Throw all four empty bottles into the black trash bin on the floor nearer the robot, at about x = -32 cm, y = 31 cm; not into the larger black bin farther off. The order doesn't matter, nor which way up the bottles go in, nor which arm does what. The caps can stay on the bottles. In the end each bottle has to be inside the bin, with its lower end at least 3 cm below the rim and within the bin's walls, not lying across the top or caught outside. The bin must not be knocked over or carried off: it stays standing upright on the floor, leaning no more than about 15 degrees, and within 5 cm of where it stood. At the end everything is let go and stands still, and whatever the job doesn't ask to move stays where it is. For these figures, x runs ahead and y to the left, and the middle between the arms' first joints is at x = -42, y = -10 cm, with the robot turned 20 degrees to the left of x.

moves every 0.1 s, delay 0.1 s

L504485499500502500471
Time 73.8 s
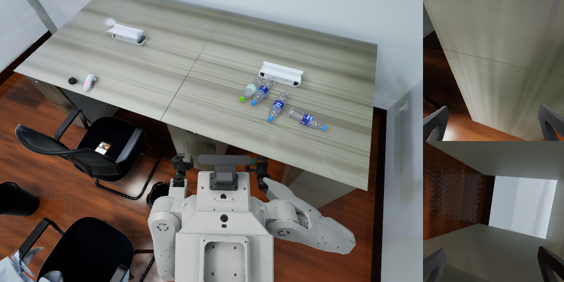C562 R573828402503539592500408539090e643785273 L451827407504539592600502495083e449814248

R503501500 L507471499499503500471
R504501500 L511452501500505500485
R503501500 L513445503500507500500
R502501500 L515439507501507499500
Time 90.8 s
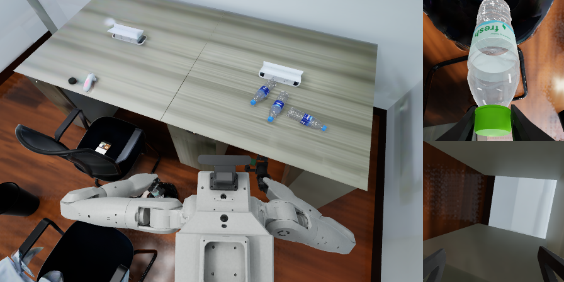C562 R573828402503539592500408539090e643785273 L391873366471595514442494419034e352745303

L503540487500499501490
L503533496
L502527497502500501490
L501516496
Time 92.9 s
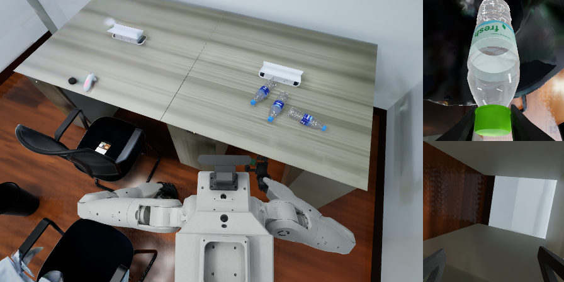C562 R573828402503539592500408539090e643785273 L391896363469594516443495418034e358761305

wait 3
L500500500500500500527
L500500500500500500527
L500500500500500500524
L500500500500500500505
hold
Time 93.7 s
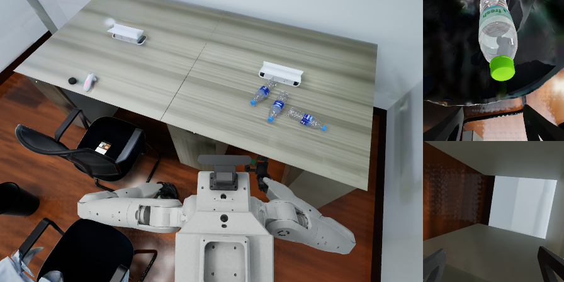C562 R573828402503539592500408539090e643785273 L391896363469594516443495418060e358761305

hold
hold
L502484500
L505469500499501498500
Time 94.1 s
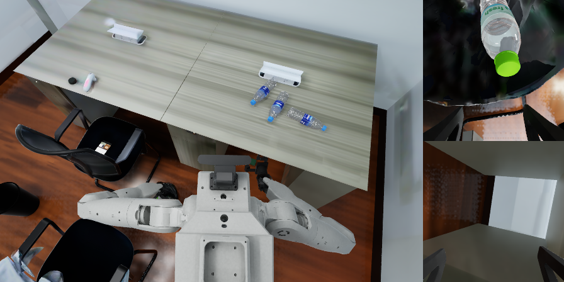C562 R573828402503539592500408539090e643785273 L392895362469594515443495418060e357759305

L509451502498502496500
L502441506498502496500
L504436510498501495500
L508437508496501495500
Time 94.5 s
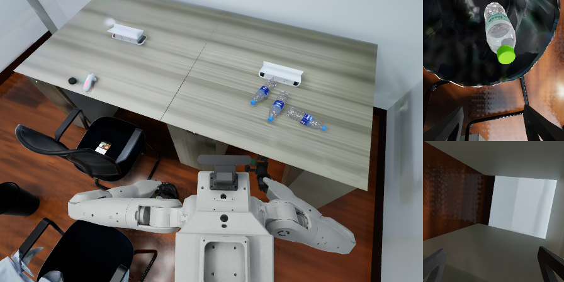C562 R573828402503539592500408539090e643785273 L397875362477597512439495421060e352748303

L514439508495501493500
L516439510496501492500
L517440512496501492500
L518441511495500491500
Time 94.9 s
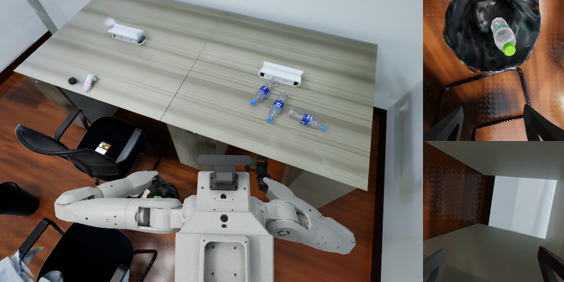C562 R573828402503539592500408539090e643785273 L405852364488599503437495422060e349734301

L522443513494500490500
L523443514494500490500
L525444515494500489500
L526445514493500488500
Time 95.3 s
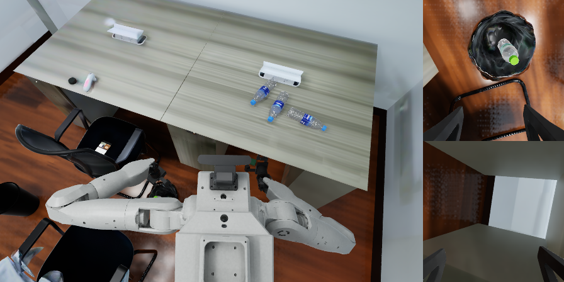C562 R573828402503539592500408539090e643785273 L415830367504600492437496422060e348727301

L528446515493499487500
L530447516494499487500
L533453518495497485500
L535457520496495483500
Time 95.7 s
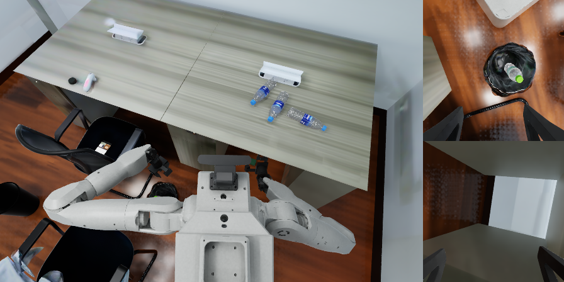C562 R573828402503539592500408539090e643785273 L427810372523595481439499421060e348726303

L537463520497494482500
L534467520498493483500
L534468520496492483500
L535468520495492483500
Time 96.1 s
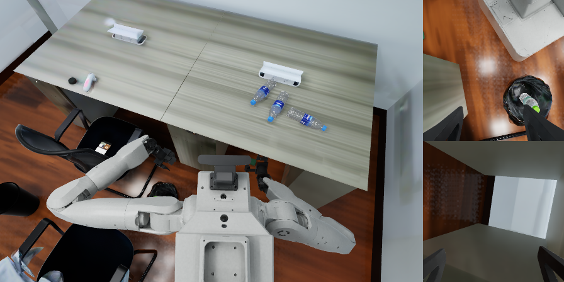C562 R573828402503539592500408539090e643785273 L442796378548585478448508415060e349729307

L534469520495492483500
L532469518494492483500
L529472517493491484500e505519511
L529473517494490485500e505520509
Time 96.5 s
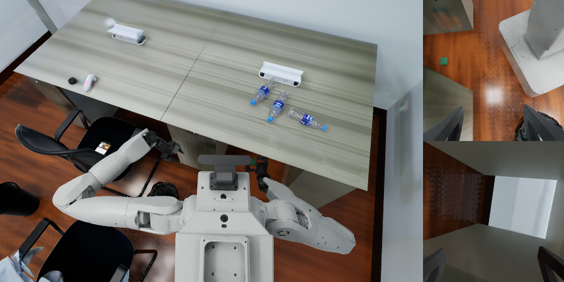C562 R573828402503539592500408539090e643785273 L455784385568570478460511409060e351734312

L534474516493488482500e505520508
L539476515491486480500e506520509
L534482514493487486500
L528483515495488490500
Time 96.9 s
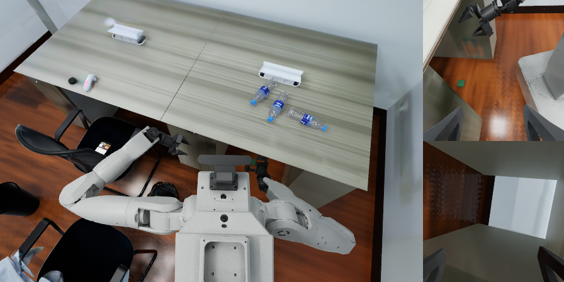C562 R573828402503539592500408539090e643785273 L467775392585552488481508402060e352740315

L521485512497491493500
L522485511495490493500
L524484515493487493500
L528482517492485492500
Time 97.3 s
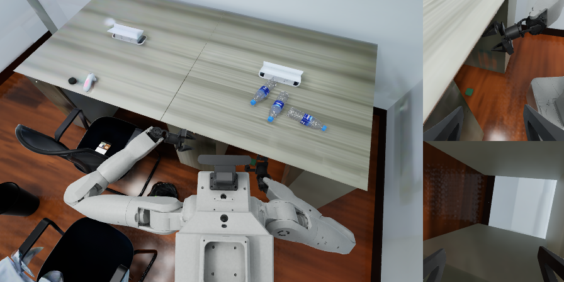C562 R573828402503539592500408539090e643785273 L476769399591542500500502400060e354745318

L529483517492485492500
L530486517494487494500
L530489519497488496500
L528489517498490496500
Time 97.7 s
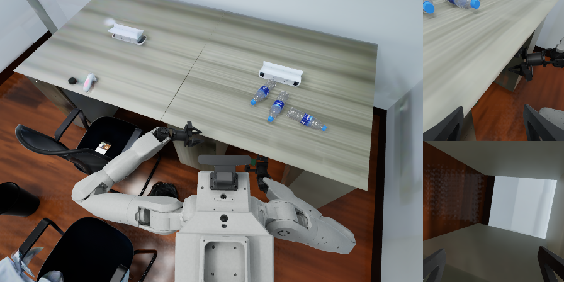C562 R573828402503539592500408539090e643785273 L489765408591536519523492403060e360755325

L529487517499492498500e521531522
L529488521501492500500e525533526
L532488523501492499500
L524492514500495499500
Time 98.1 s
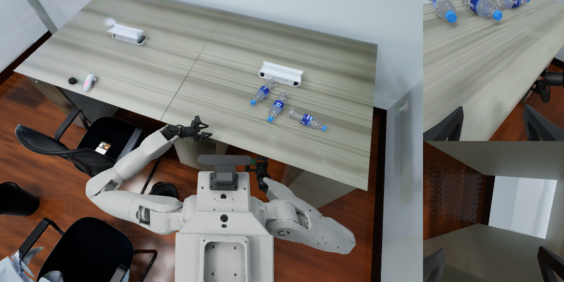C562 R573828402503539592500408539090e643785273 L500761416589535530535492407060e368765333

L523491515501496500500
L524493521501494502500
L527491526501493502500
L524490515
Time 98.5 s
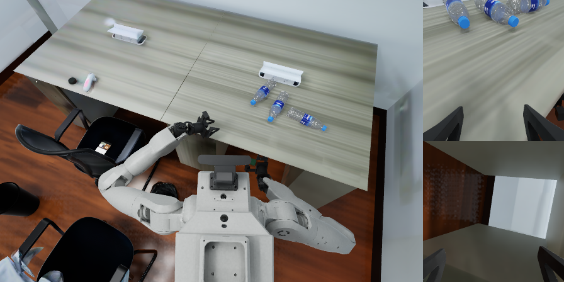C562 R573828402503539592500408539090e643785273 L507760424584538538544494410060e376771342

L523492515501497500500
L524495521500494502500e522501529
L527495527501493502500e525498534
L523489516
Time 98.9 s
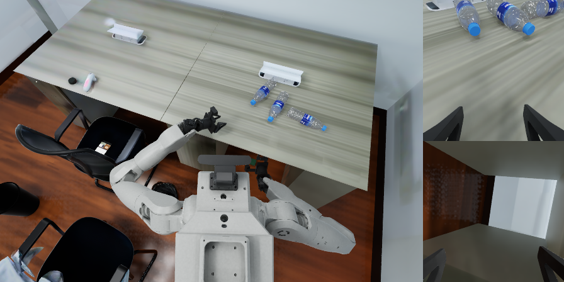C562 R573828402503539592500408539090e643785273 L518760432580539545550495414060e387776352

L521489518501496501500
L524496522500494502500
L528498526500493501500e528496529
L526497514e516489524
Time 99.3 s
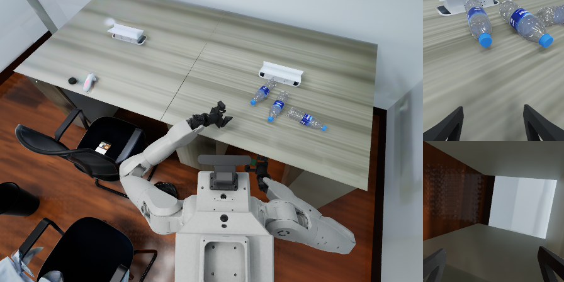C562 R573828402503539592500408539090e643785273 L526760441575541552558497418060e396776360

L522493516501497501500
L520492525502494501500
L526499528501493501500
L526500513e519491520
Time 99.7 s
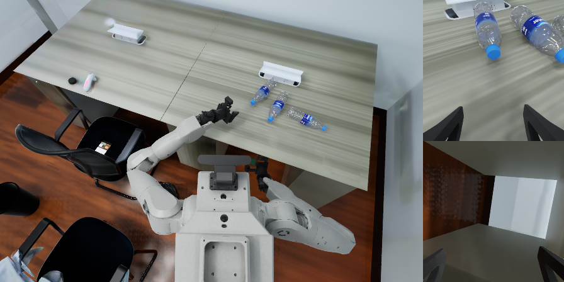C562 R573828402503539592500408539090e643785273 L536761449570542557564498423060e406774369

L525502513500497501500e517486520
L521497521500495501500
L517494530502493501500
L523499516500497500500
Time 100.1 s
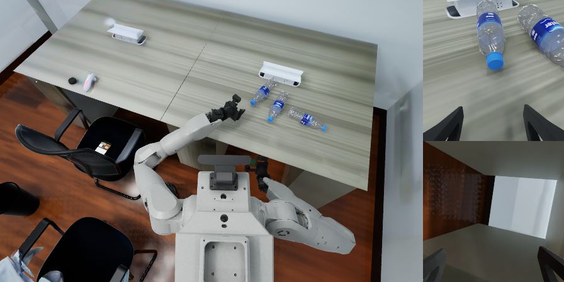C562 R573828402503539592500408539090e643785273 L542762457565543562569499428060e414773375

L521501510500498500500e516490514
L516501510500498501500e510486513
L509497511501498501500
L505493511501497500500
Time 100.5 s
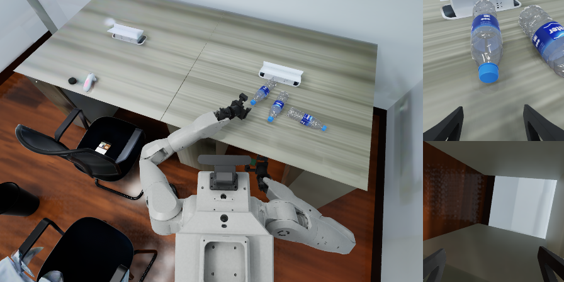C562 R573828402503539592500408539090e643785273 L549764460563544564571500430060e421771379

L506498507
L508499505e504489508
L506500505500499500500e501487508
L504496506
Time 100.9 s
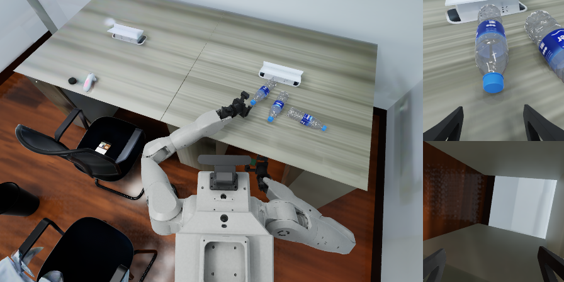C562 R573828402503539592500408539090e643785273 L552766461562545565572500431060e423769381

L503494508
L504497504
L502497501
L501496500
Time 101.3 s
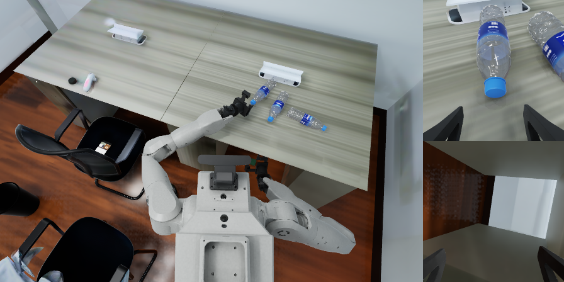C562 R573828402503539592500408539090e643785273 L553765463562544565573500431060e424767382

L500497500
L500497500
L500497500
L500497501
L500498500
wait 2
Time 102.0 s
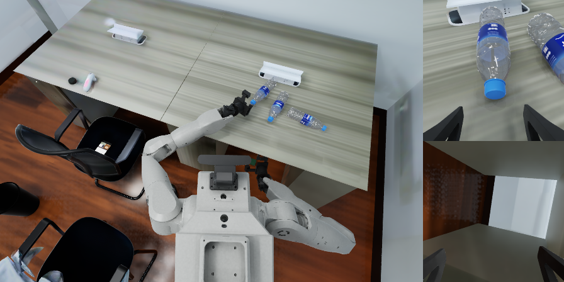C562 R573828402503539592500408539090e643785273 L553764464562544566573500432060e426767383

hold
L505507505500498500500
L511514509500497500500
L516519512
L519522512499499501500
L516519513
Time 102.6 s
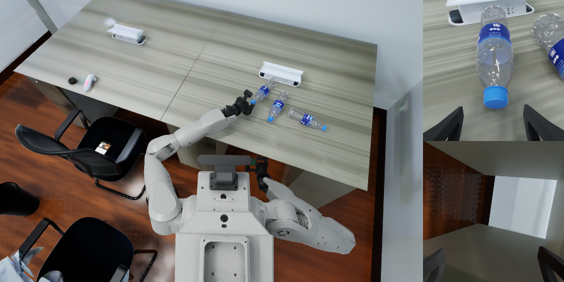C562 R573828402503539592500408539090e643785273 L557770468560544567575500434060e430768383

L515515513
L512510511
L510508510
L506502505501500499460
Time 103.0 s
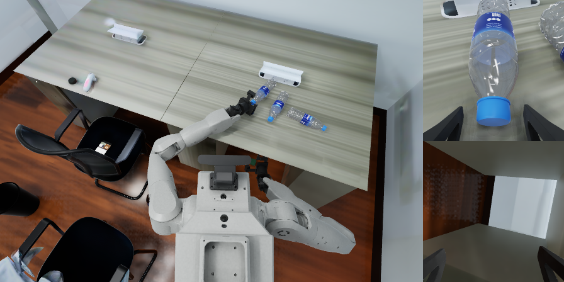C562 R573828402503539592500408539090e643785273 L562775472559545567575500434060e435769384

L503499502501500500460
L500501500500500500460
L500501499500500500466
L500500499500500500466
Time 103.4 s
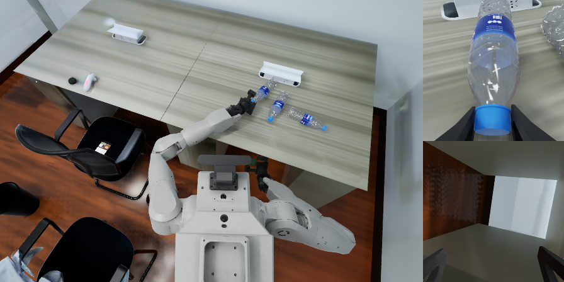C562 R573828402503539592500408539090e643785273 L562775473559544567575500434035e436769385

L500501500500500500466
L498490498
L496479496
L489469489500502500490
L483461485501503499490
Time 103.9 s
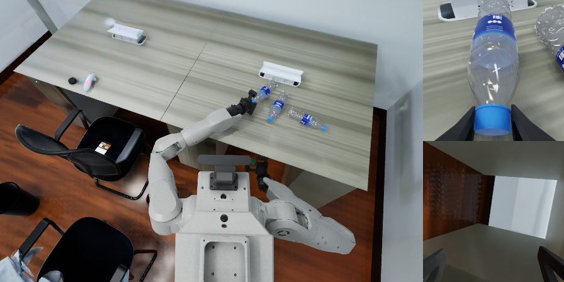C562 R573828402503539592500408539090e643785273 L562767468562544565573499431035e432767384

L471465482501504499490
L467471480501504499490
L473482483501503499490
L482489489500502500490
